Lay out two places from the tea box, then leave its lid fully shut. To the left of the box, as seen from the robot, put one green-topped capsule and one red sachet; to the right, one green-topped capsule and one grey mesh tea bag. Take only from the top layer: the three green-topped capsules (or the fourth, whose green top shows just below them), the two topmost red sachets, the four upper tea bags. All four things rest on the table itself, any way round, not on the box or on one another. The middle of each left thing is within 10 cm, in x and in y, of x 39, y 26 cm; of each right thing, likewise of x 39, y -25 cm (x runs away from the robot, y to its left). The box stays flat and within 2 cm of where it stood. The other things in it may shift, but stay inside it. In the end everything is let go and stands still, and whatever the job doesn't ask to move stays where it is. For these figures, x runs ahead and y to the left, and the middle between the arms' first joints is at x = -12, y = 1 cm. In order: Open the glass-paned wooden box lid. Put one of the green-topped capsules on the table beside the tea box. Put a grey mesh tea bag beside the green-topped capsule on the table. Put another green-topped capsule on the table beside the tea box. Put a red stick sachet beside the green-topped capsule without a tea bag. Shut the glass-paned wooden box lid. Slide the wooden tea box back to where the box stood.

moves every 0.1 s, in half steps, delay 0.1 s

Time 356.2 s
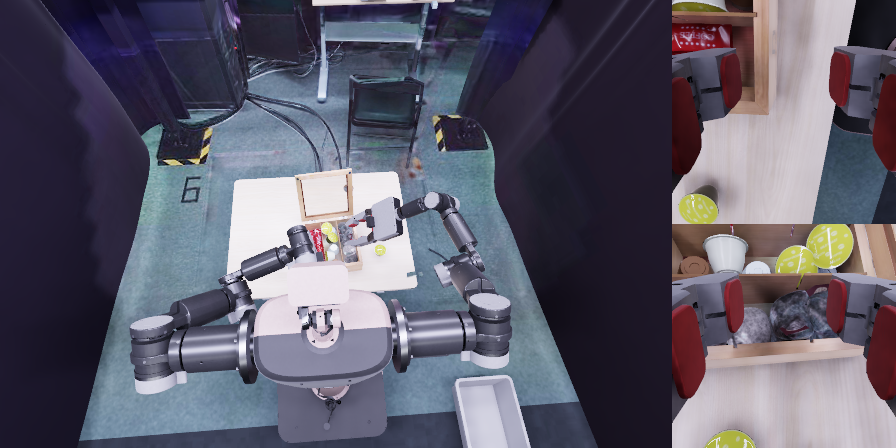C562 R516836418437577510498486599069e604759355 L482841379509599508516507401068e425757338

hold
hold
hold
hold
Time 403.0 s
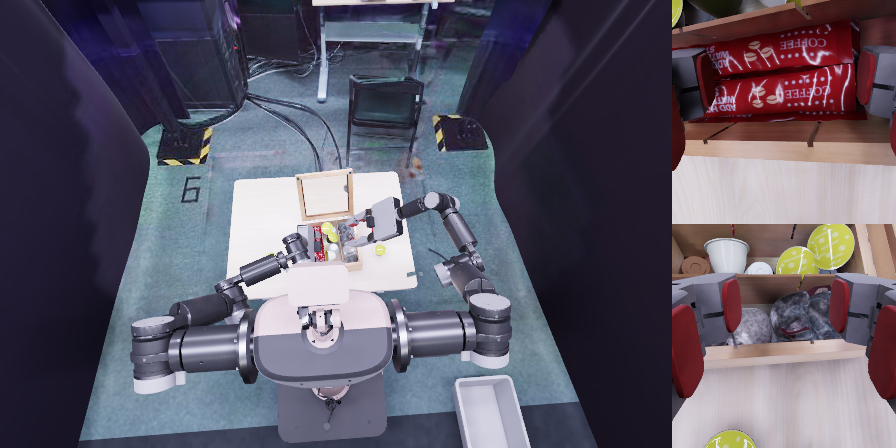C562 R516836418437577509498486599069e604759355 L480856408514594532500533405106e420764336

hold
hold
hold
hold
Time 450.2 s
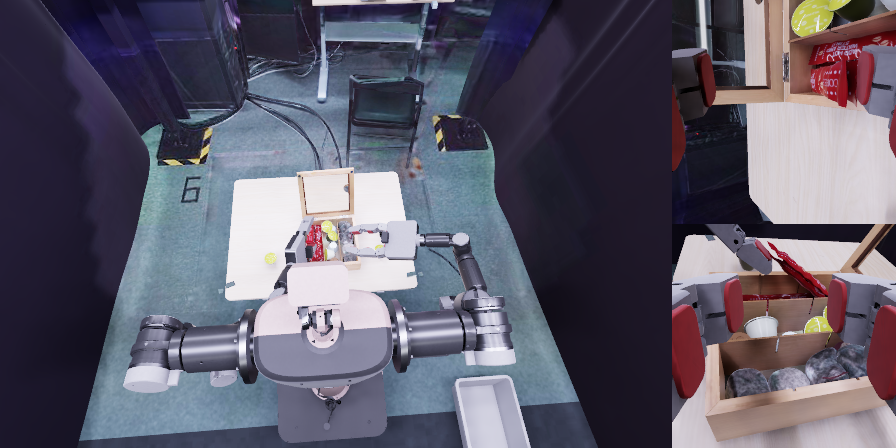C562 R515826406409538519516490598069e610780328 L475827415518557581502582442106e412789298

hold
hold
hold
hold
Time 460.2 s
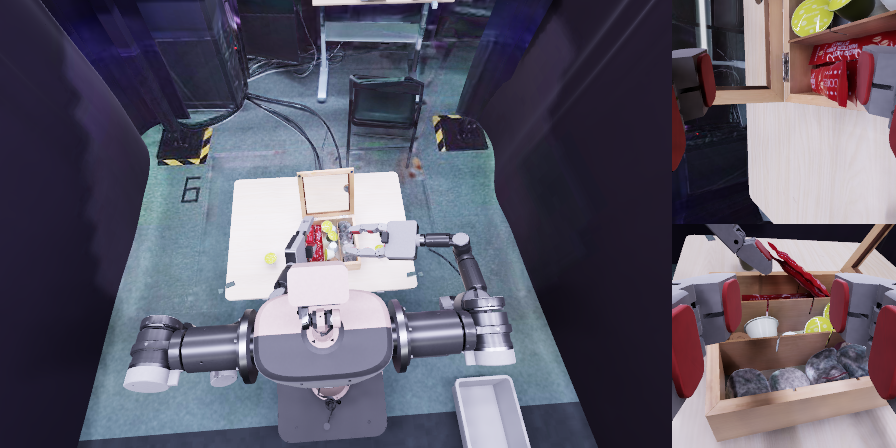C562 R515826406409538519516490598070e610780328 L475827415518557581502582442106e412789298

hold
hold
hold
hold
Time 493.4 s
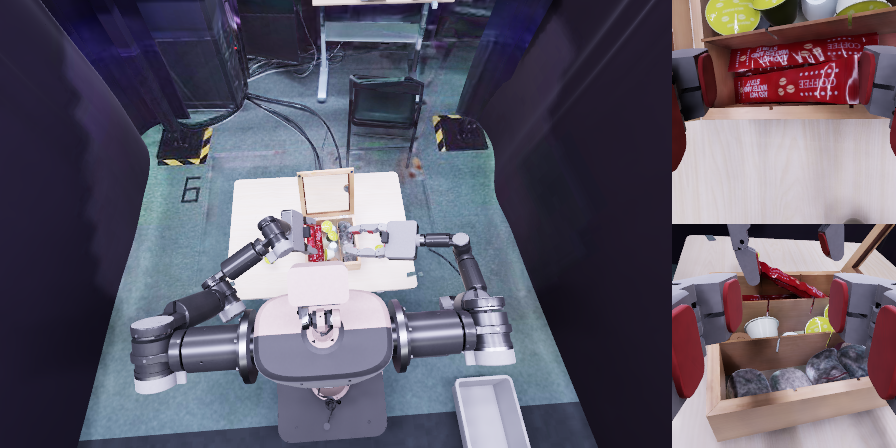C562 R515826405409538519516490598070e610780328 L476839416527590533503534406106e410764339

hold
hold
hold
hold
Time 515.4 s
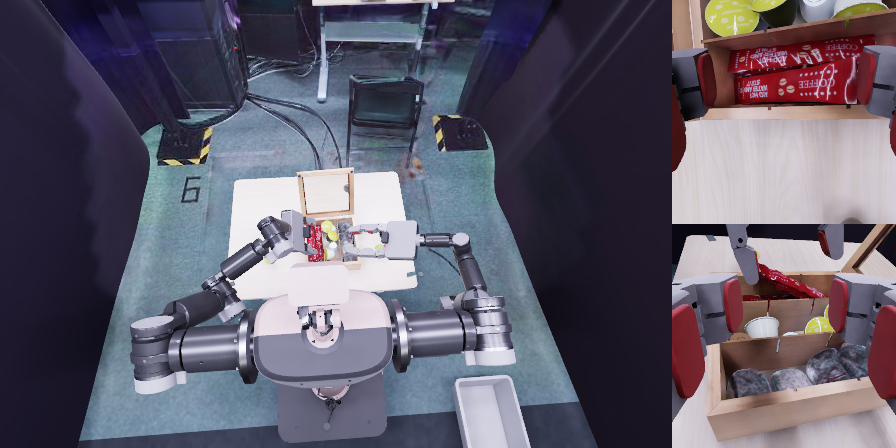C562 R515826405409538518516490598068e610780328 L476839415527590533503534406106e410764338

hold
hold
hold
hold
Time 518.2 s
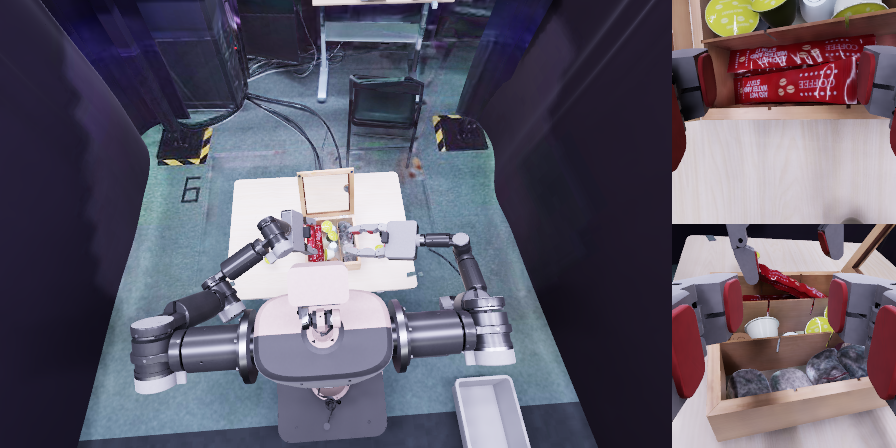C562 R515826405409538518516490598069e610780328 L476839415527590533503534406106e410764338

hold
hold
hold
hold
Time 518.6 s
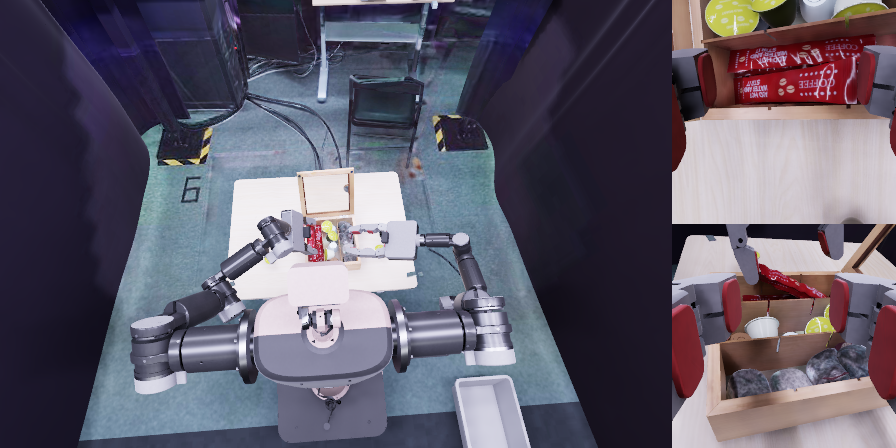C562 R515826405409538518516490598071e610780328 L476839415527590533503534406106e410764338

hold
hold
hold
hold
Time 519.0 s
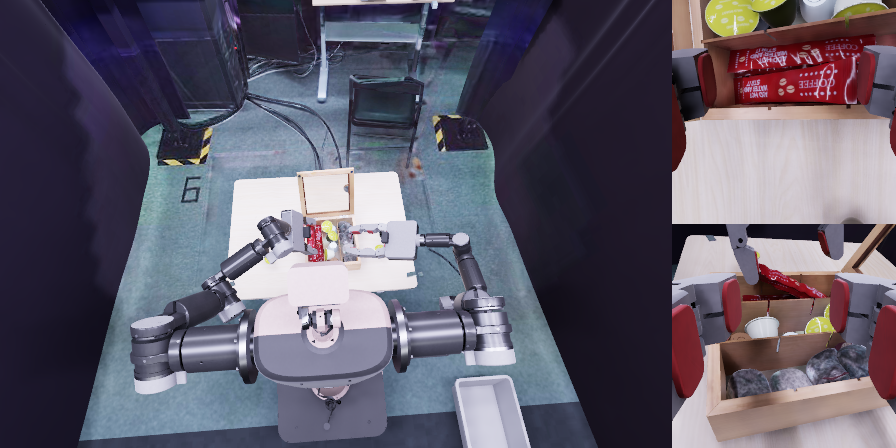C562 R515826405409538518516490598070e610780328 L476839415527590533503534406106e410764338

hold
hold
hold
hold
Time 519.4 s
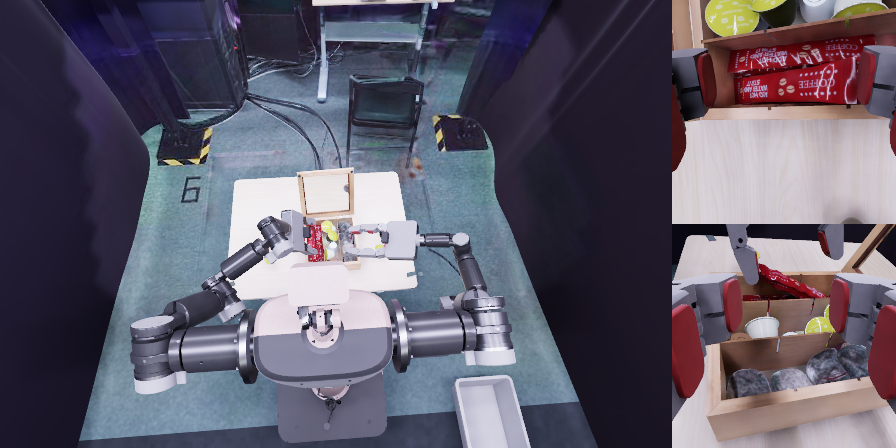C562 R515826405409538518516490598069e610780328 L476839415527590533503534406106e410764338

hold
hold
hold
hold
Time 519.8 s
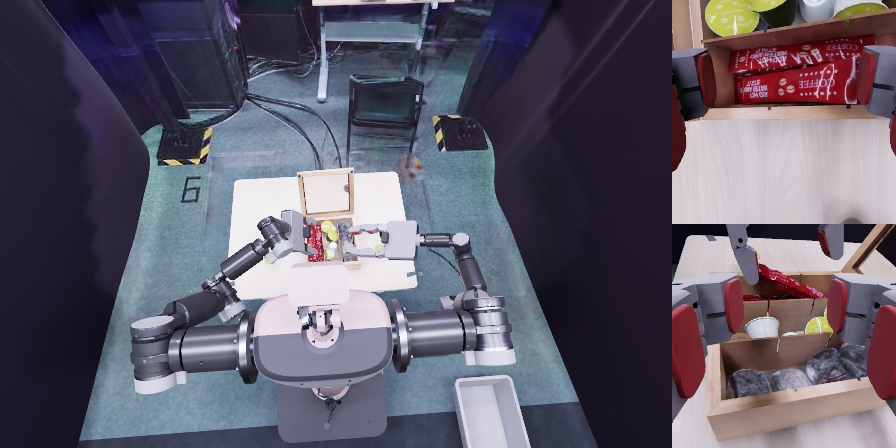C562 R515826405409538518516490598070e610780328 L476839415527590533503534406106e410764338

hold
hold
hold
hold
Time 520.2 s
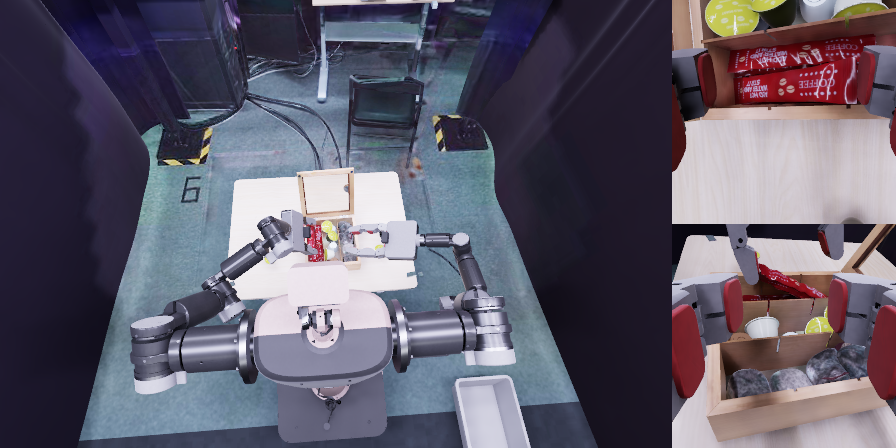C562 R515826405409538518516490598069e610780328 L476839415527590533503534406106e410764338

hold
hold
hold
hold
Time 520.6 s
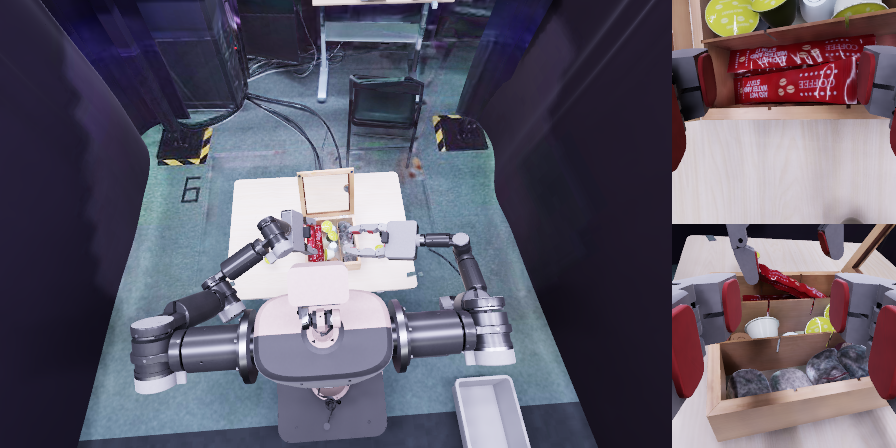C562 R515826405409538518516490598070e610780328 L476839415527590533503534406106e410764338

hold
hold
hold
hold
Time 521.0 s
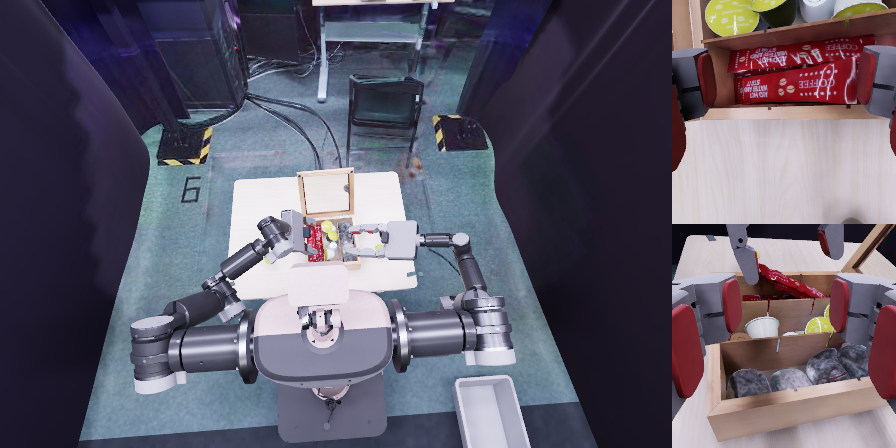C562 R515826405409538518516490598070e610780328 L476839415527590533503534406106e410764338

hold
hold
hold
hold
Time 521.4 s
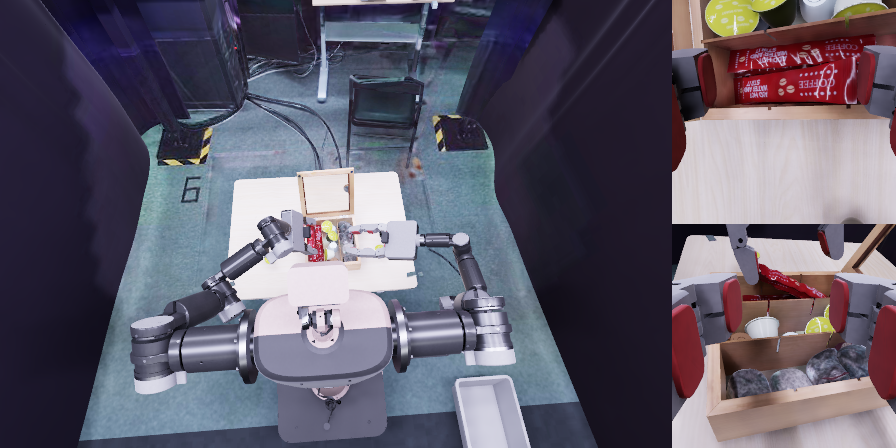C562 R515826405409538518516490598069e610780328 L476839415527590533503534406106e410764338

hold
hold
hold
hold
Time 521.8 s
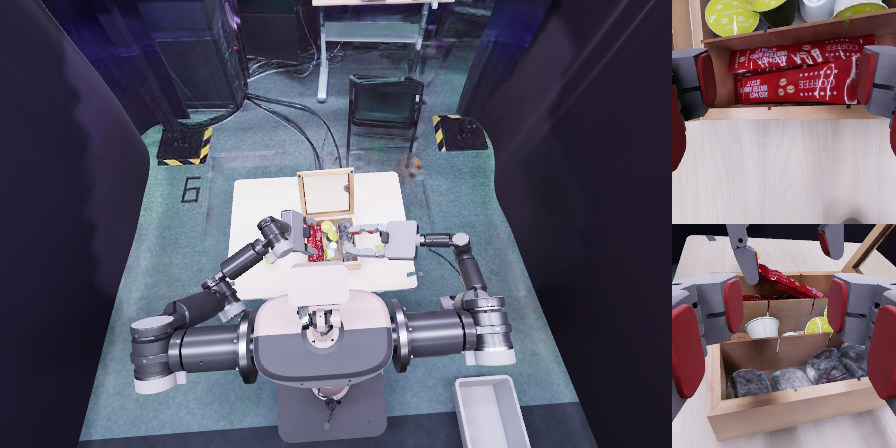C562 R515826405409538518516490598068e610780328 L476839415527590533503534406106e410764338

hold
hold
hold
hold
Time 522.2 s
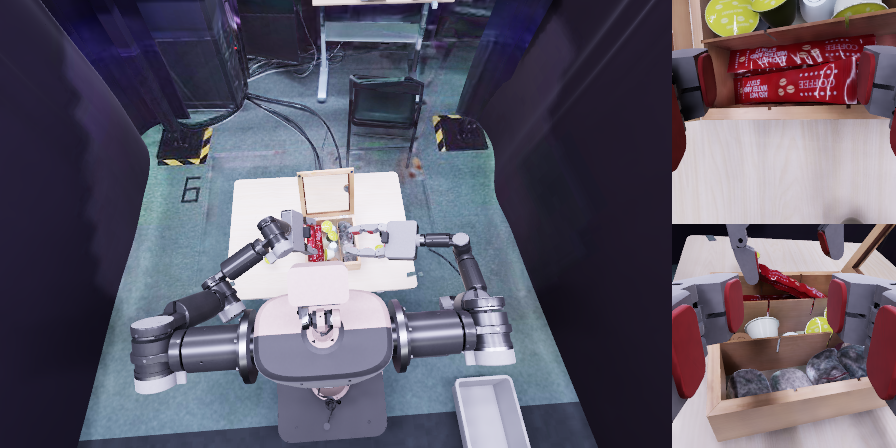C562 R515826405409538518516490598069e610780328 L476839415527590533503534406106e410764338

hold
hold
hold
hold
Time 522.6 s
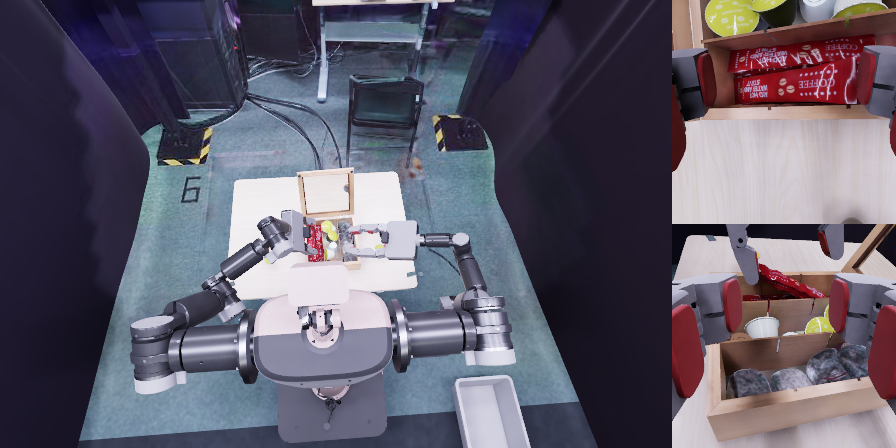C562 R515826405409538518516490598070e610780328 L476839415527590533503534406106e410764338

hold
hold
hold
hold
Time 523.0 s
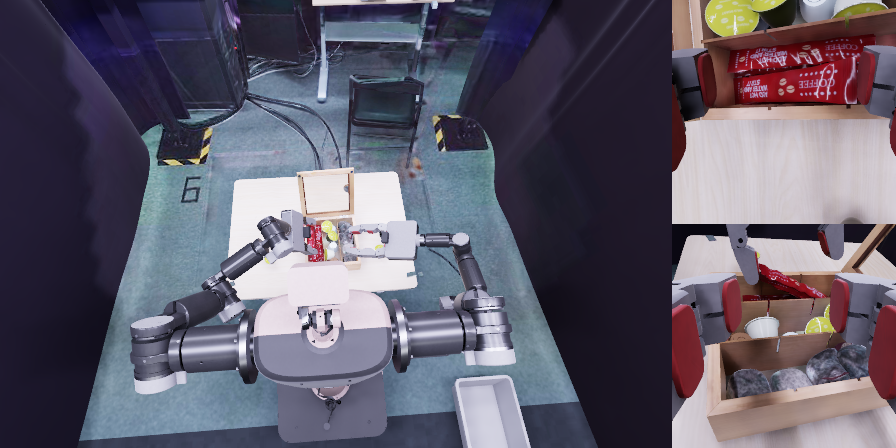C562 R515826405409538518516490598069e610780328 L476839415527590533503534406106e410764338

hold
hold
hold
hold
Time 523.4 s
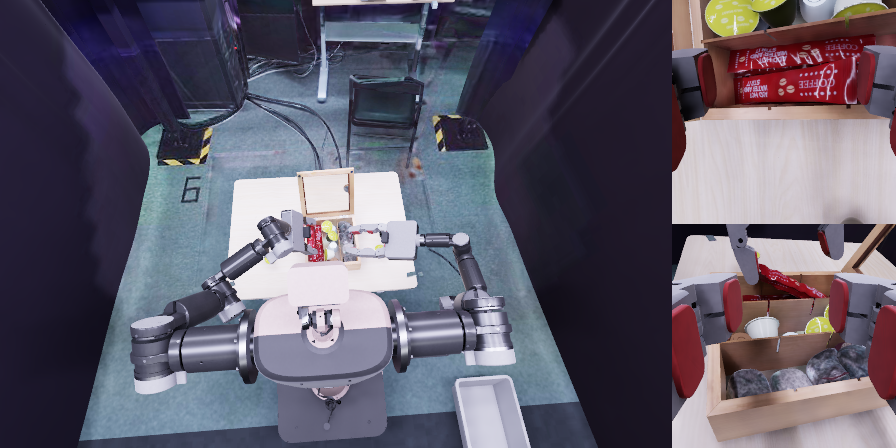C562 R515826405409538518516490598068e610780328 L476839415527590533503534406106e410764338

hold
hold
hold
hold
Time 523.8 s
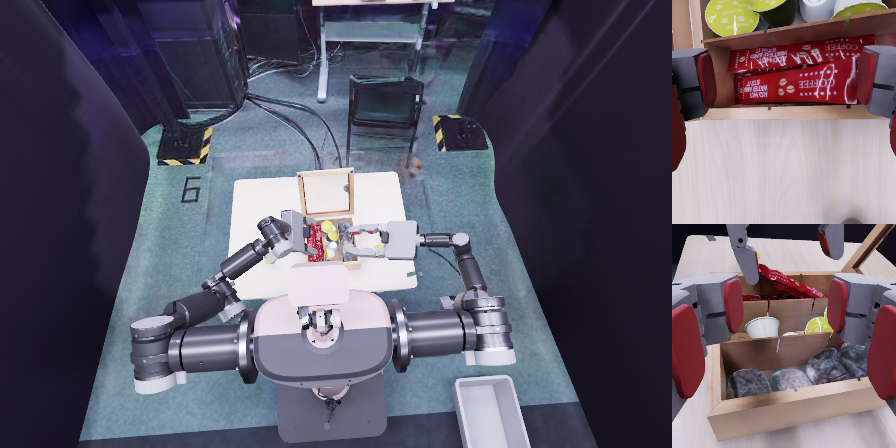C562 R515826405409538518516490598068e610780328 L476839415527590533503534406106e410765338

hold
hold
hold
hold
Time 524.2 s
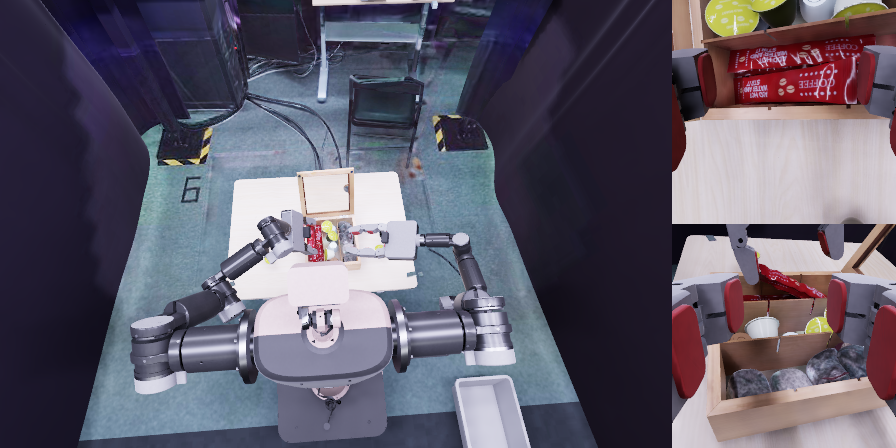C562 R515826405409538518516490598070e610780328 L476839415527590533503534406106e410765338

hold
hold
hold
hold
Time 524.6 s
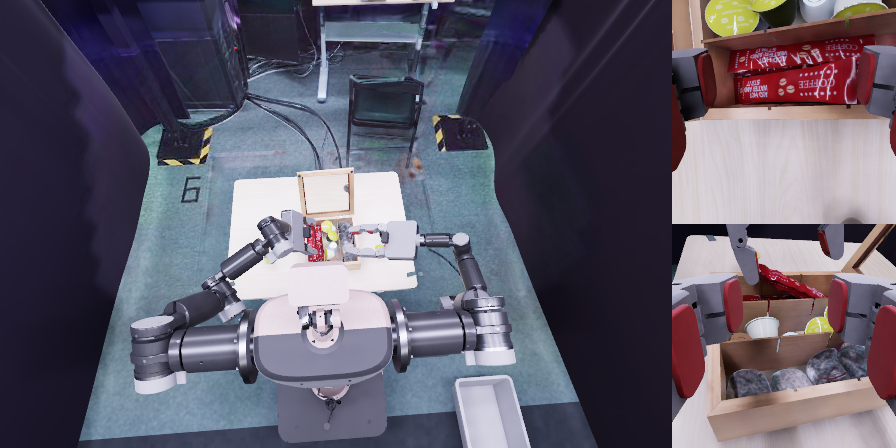C562 R515826405409538518516490598069e610780328 L476839415527590533503534406106e410765338

hold
hold
hold
hold
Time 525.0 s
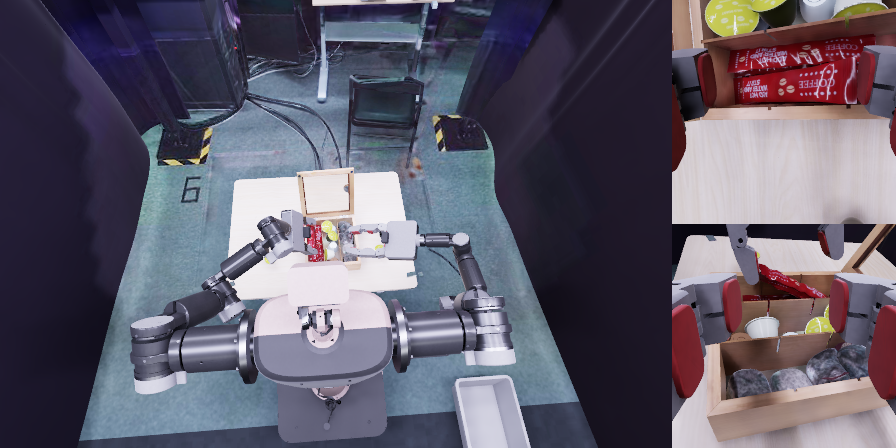C562 R515826405409538518516490598071e610780328 L476839415527590533503534406106e410765338

hold
hold
hold
hold
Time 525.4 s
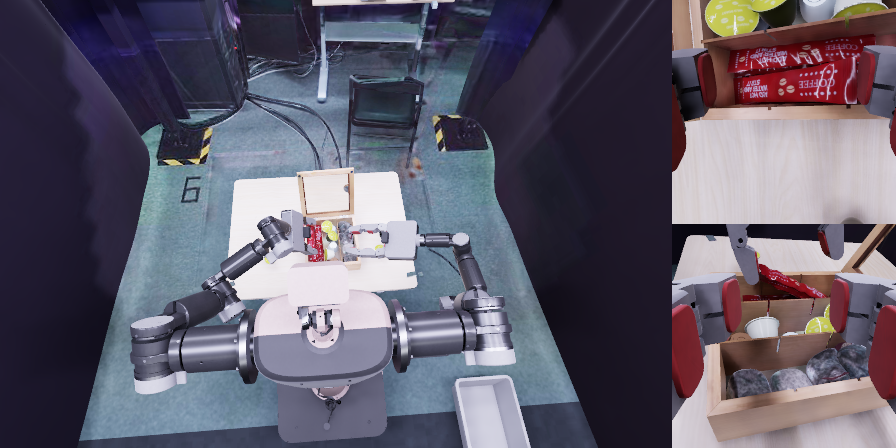C562 R515826405409538518516490598070e610780328 L476839415527590533503534406106e410765338

hold
hold
hold
hold
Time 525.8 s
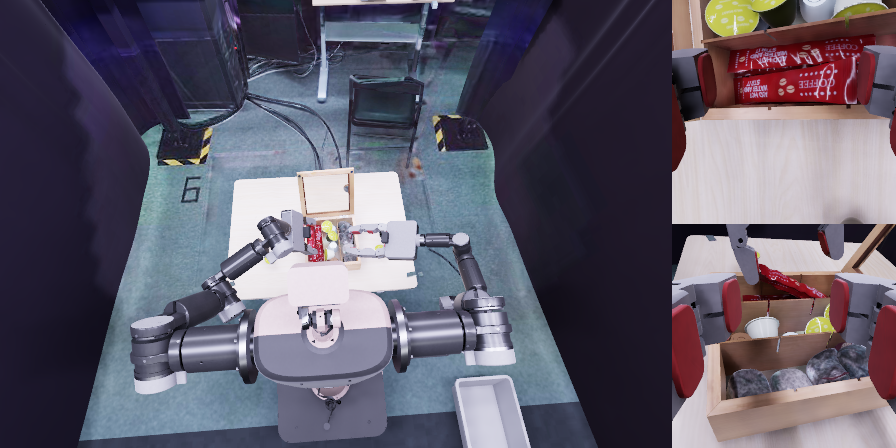C562 R515826405409538518516490598069e610780328 L476839415527590533503534406106e410765338

hold
hold
hold
hold
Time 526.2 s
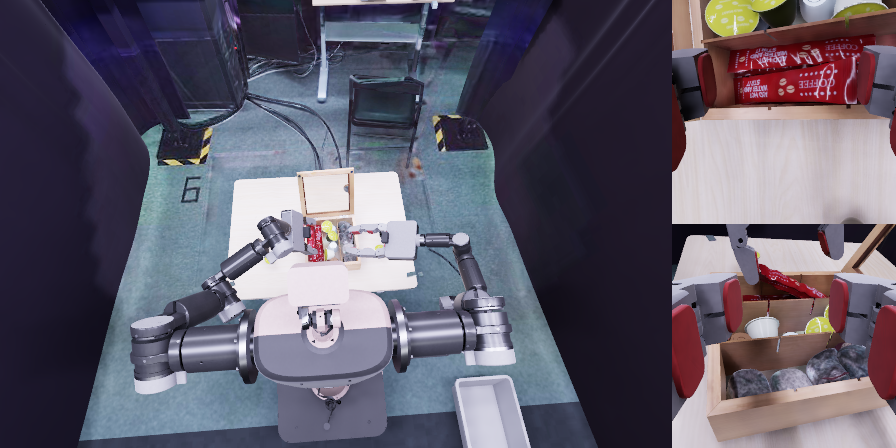C562 R515826405409538518516490598068e610780328 L476839415527590533503534406106e410765338

hold
L500500498
hold
hold
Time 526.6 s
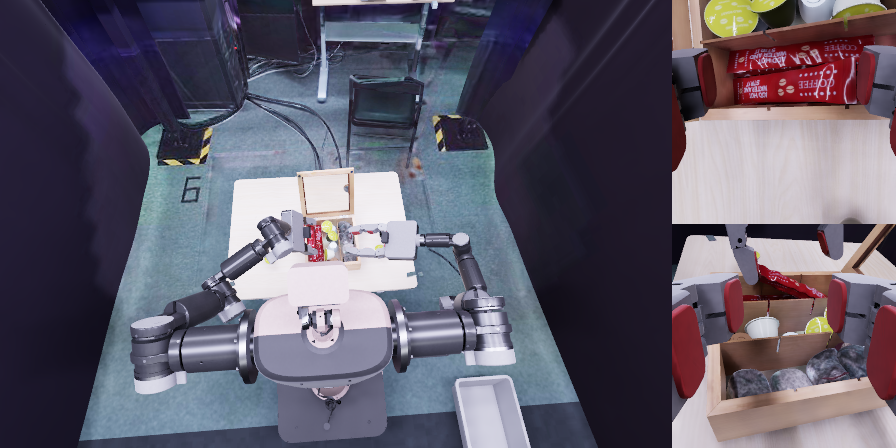C562 R515826405409538518516490598068e610780328 L476839415527590533503534406106e410765338

hold
hold
hold
hold
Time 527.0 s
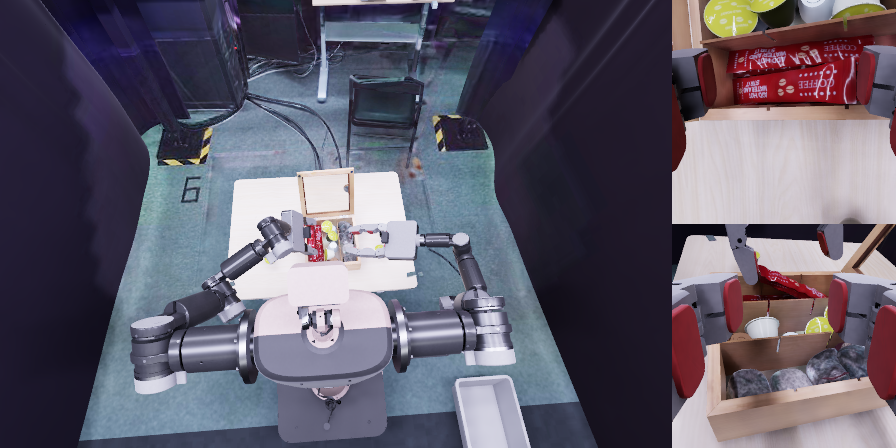C562 R515826405409538518516490598070e610780328 L476839415527590533503534406106e410765338

hold
hold
hold
hold
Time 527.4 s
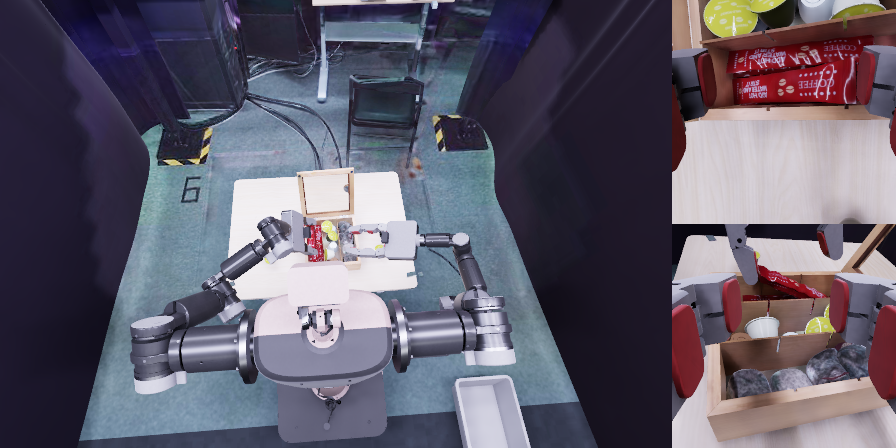C562 R515826405409538518516490598070e610780328 L476839415527590533503534406106e410765338

hold
hold
hold
hold
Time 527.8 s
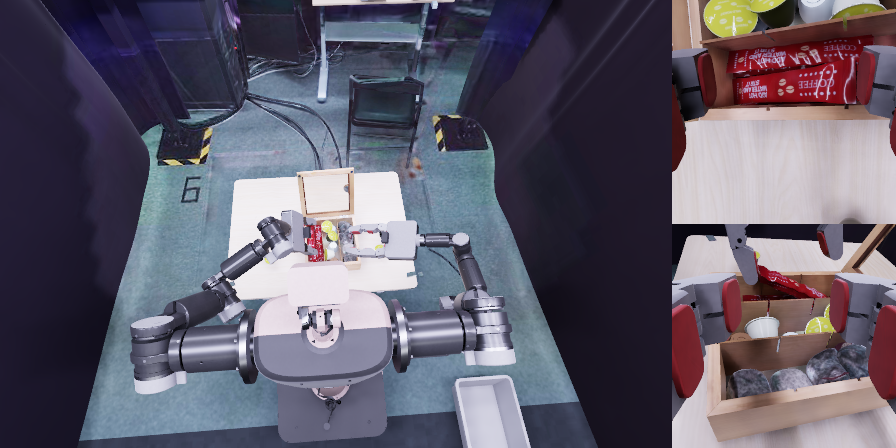C562 R515826405409538518516490598070e610780328 L476839415527590533503534406106e410765338

hold
hold
hold
hold
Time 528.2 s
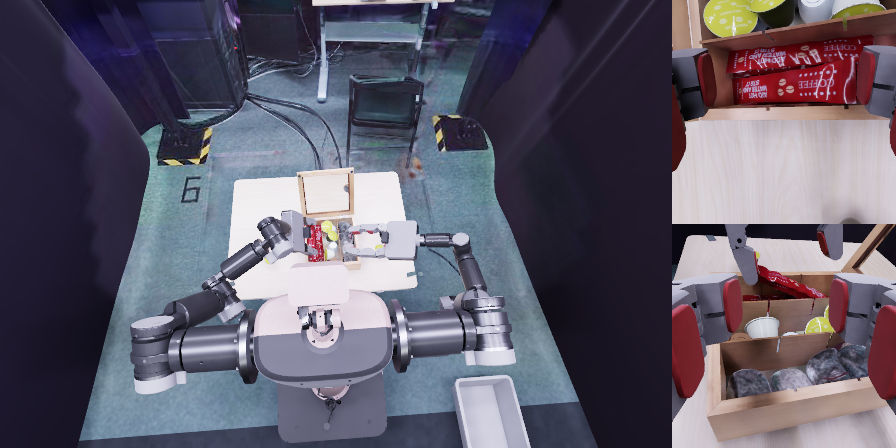C562 R515826405409538518516490598068e610780328 L476839415527590533503534406106e410765338

hold
hold
hold
hold
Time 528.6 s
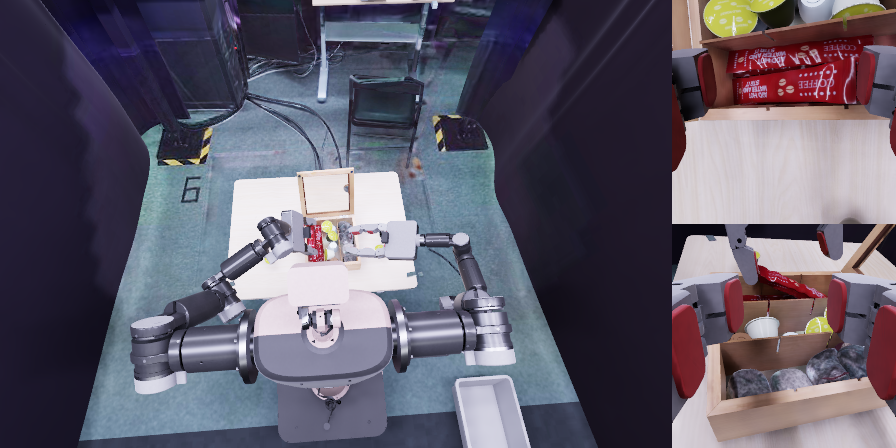C562 R515826405409538518516490598068e610780328 L476839415527590533503534406106e410765338

hold
hold
hold
hold
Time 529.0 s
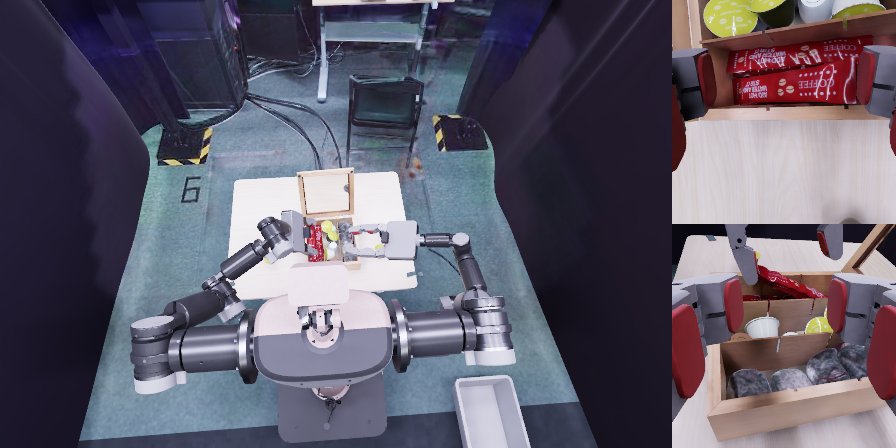C562 R515826405409538518516490598069e610780328 L476839415527590533503534406106e410765338

hold
hold
hold
hold
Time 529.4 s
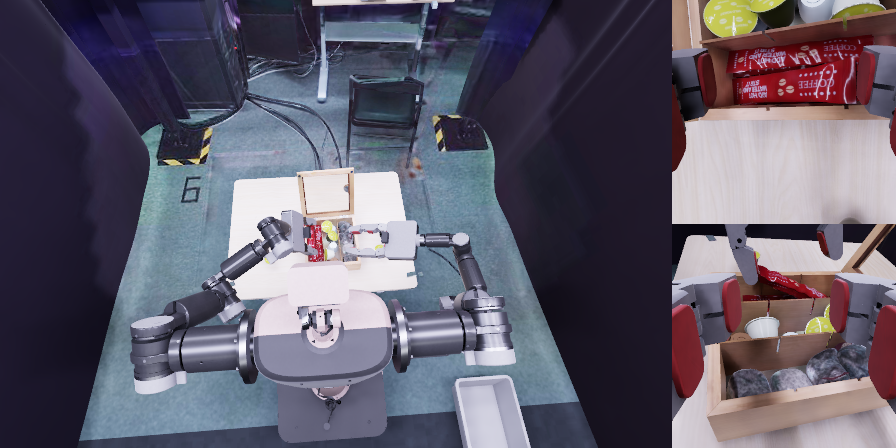C562 R515826405409538518516490598071e610780328 L476839415527590533503534406106e410765338

hold
hold
hold
hold
